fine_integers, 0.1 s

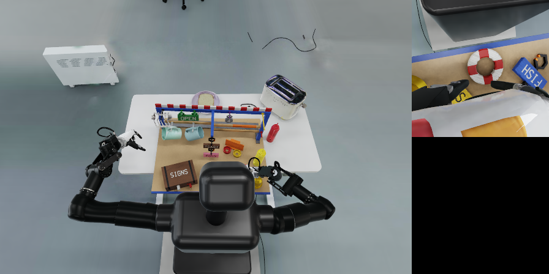R 265 -114 98, -20 20 -96, 15 97 17, 29, tips -44 117 188, -51 175 199, -51 123 149, -71 125 142, -93 128 136. L 381 373 269, 3 -73 -68, 85 38 -37, 88, tips -1 111 174, -4 221 178, 17 140 131, 32 150 122, 53 158 115. Camera -172 33 1299, 51 1 -86, 3 -100 0
26514,-11422,9771,-1985,-29034,-2787,2893,-4446,11749,18800,-5112,17474,19881,-5114,12314,14863,-7143,12450,14194,-9271,12811,13576,38144,37269,26949,12228,22427,-9473,8846,-138,11145,17447,-361,22067,17761,1656,14015,13124,3193,14953,12164,5254,15839,11509

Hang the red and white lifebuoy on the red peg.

26290,-9276,8576,-320,-29572,-1129,2701,-4447,11743,18802,-5112,17478,19881,-5114,12314,14863,-7143,12450,14194,-9271,12811,13576,38152,37249,26925,12249,22422,-9451,9297,-133,11234,17447,-354,22051,17769,1656,14015,13124,3193,14953,12164,5252,15838,11506
